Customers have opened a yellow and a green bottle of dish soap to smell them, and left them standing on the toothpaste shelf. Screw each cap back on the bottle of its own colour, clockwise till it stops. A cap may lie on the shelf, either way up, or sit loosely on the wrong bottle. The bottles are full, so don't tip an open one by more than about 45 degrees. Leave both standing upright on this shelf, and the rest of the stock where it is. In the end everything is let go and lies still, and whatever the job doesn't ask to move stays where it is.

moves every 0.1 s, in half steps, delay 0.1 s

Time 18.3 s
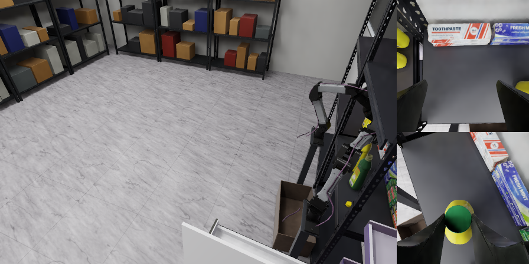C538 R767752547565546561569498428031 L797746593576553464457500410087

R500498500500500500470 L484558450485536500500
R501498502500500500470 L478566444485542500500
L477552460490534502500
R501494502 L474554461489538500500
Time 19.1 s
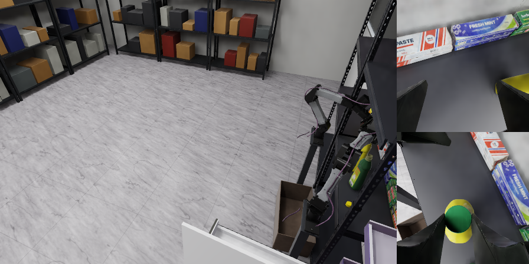C538 R767752547564547560569498428031 L794763579561540431430486430087

R507464506 L450566457483556496500
R507466508 L449560458483558494500
R508476510 L448556463483558494500
R510488509 L447556465485558495500
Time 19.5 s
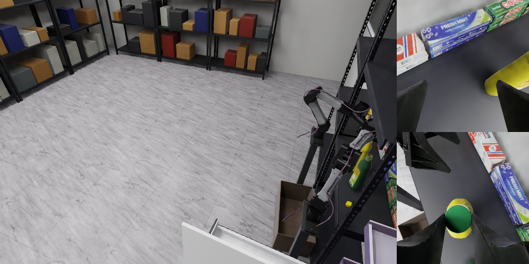C538 R766746546565546561569498428031 L790772572543528414414483452087

R511498511 L446556468485558495500
R512506508 L447550470484556493500
R514506507 L446548474485556495500
R514500488497506503490 L448548478487556494500
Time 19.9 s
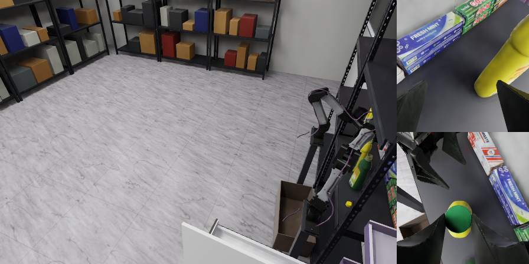C538 R765742546565545561569498428031 L786778566521515403404485477087

R514496466497512503490 L448548482487556494500
R517496439497518503490 L449548486490552496500
R514490421499522503490 L449548492492548497500
R507486415500524500490 L455542496495542498500
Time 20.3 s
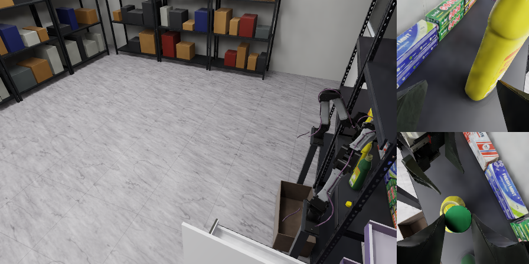C538 R767742540566548558566498425031 L781783562496506400400491503087

R503490410500526500490 L459542499496538500500
R503502410498528501490 L462542498497534497500
R508510408499530503490 L462544498497534499500
R511510435499524503490 L470532499498524501500
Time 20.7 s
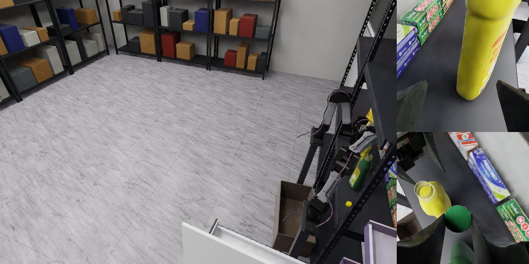C538 R766741526572548549557498418031 L777788560479502402402496521087

R509514436499524503490 L473526498500520500500
R506522431498524501490 L474520493499518498500
R506528413496528501490 L473522487497518497500
R508516434498524501490 L481516490497514497500
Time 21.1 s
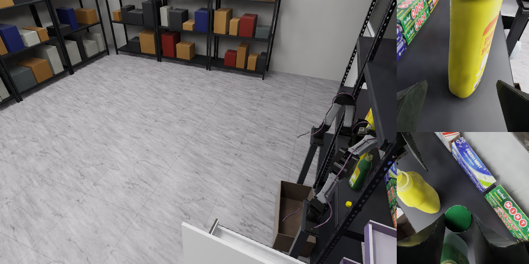C538 R766744513577550540547497412031 L774793559469500405405499531087

R507520437498524501490 L485512491501510502500
R508530434498524501490 L490504491501508502500
R506542418497530503490 L490502487500506500500
R508530439498524501490 L494502490
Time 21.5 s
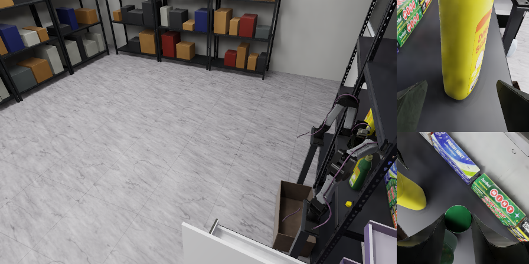C538 R766747504580550532539496408031 L772794558466500406406498534087

R507534443498522501490 L497500493
R506542439498524501490 L501500493
R505556427499528503490 L501500493
R506540446498522501490 L501500493
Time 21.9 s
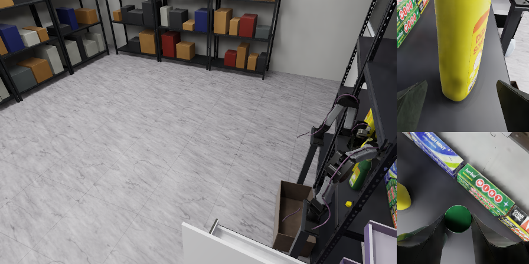C538 R766753494583550523530496405031 L772794558465500406406498535087

R506546450498520501490 L501500493
R507554452498520501490 L501500493
R504570440499524503490 L502500495
R504552455499520503490
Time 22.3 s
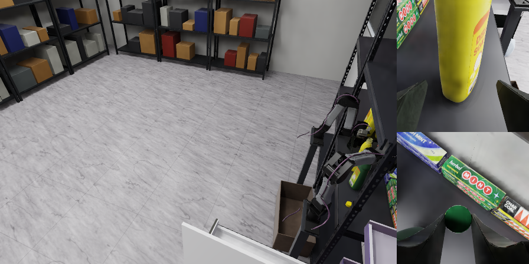C538 R766761487585550516521495402031 L772794557465500406406498535087

R502558462499518503490
R504560468499516498490
R501580461500518500490
R500564468499514503490
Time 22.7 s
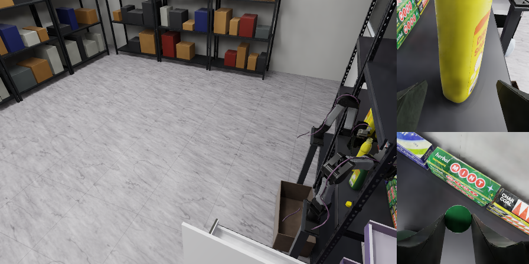C538 R766771482587549510515495401031 L772794557465500406407498535087

R498566475499512503490
R500568483502510499490
R494590481501510502490
R493574483500510506490
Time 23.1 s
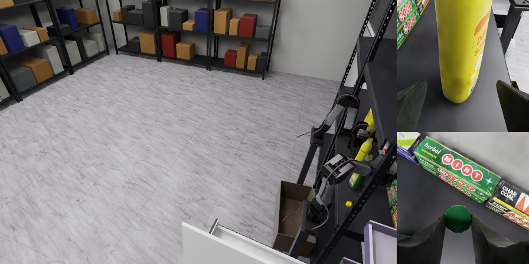C538 R766780479588547508511496401031 L772794557464500407407498535087

R492578490500508506490
R492588497501504504490
R484610498500502506490
R477616503500500511490
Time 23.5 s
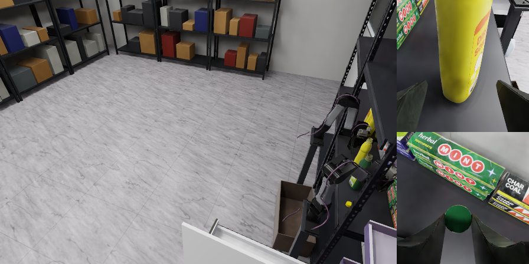C538 R764789478590544508510498401031 L772794557464500407407498536087

R479600506501500508490
R482584509501498508490
R485572510501498508490
R487554510501498508490
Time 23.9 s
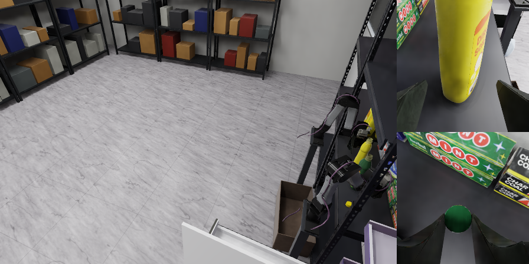C538 R762801477590543508510498401031 L772794557464500407407498536087

R489548511501498508490
R492544512500498506490
R490548513501498508490
R488550513499498509490
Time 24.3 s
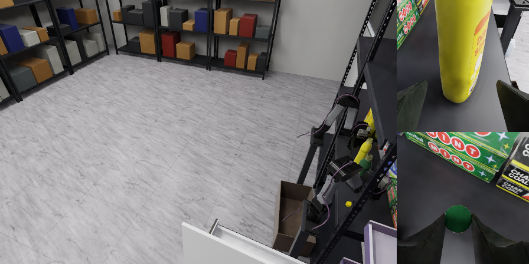C538 R761805477590543508510499400031 L772794557464500407407498536087

R491548515499498509490
R491540515499498507490
R492542512500498506490
R491540510500498506490
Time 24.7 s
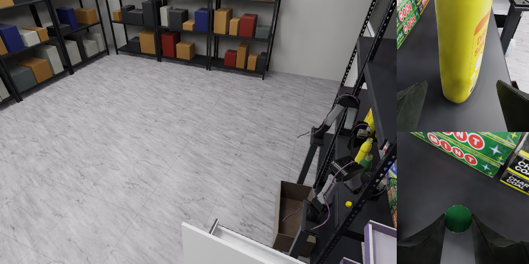C538 R761808478590543509510499401031 L772794557464500407407498536087

R491540510499498509490
R491534510499498509490
R495528509500498506490
R496528510500498506490
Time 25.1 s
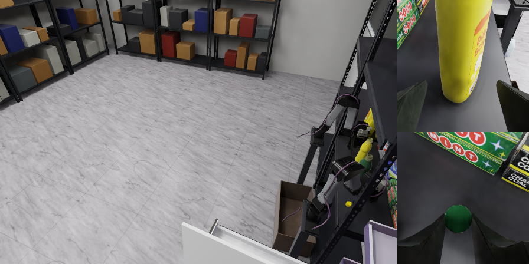C538 R760810478590543509510499401031 L772794557464500407407498536087

R493528509499498509490
R492528507499498509490
R495526509499498507490
R495526509499498507490
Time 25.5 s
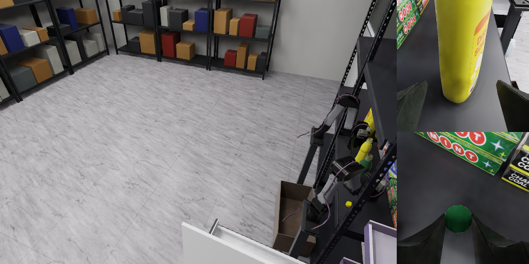C538 R760810478590543509510499401031 L772794557464500407407498536087

R495526509499498507490
R495526509499498507490
R495526509499498507490
R495526509499498507490
R495520509
R497510508
R500504504
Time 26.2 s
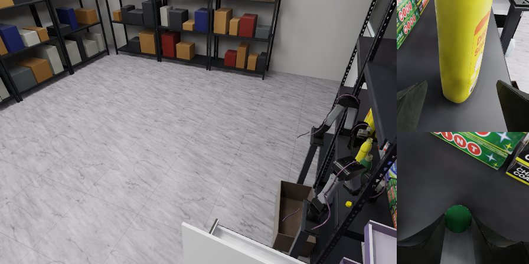C538 R760813478588546509511498401031 L772794557464500407407498536087

hold
hold
hold
hold
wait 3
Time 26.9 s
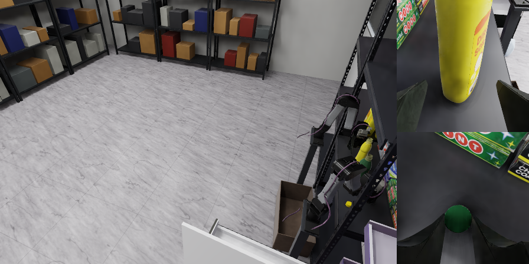C538 R759813478588547509511499401031 L772794557464500407407498536087

hold
R501500502
R501504502
R500508500
R500514500
R497514499
R495518498
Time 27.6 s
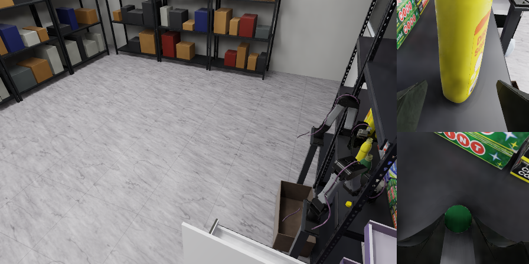C538 R760814479588546510511499401031 L772794557464500407407498536087

R495520498
R492520497
R491520495
R490520496
